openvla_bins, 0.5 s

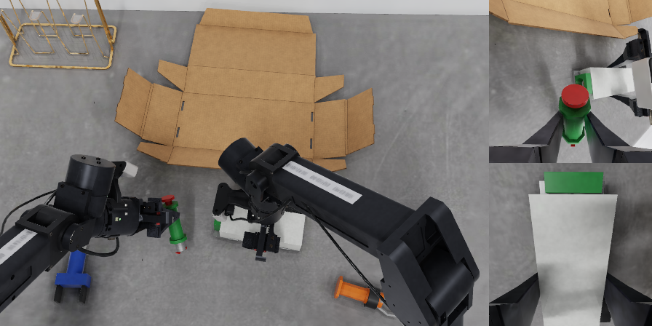R 39 116 865, -1 45 89, 18 -88 44, 60. L -130 91 800, 61 6 79, 79 -2 -61, 22. Camera 853, 1 -45 -89

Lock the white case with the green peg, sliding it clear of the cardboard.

130 163 110 129 121 116 140 124 149 124 86 105 78 0
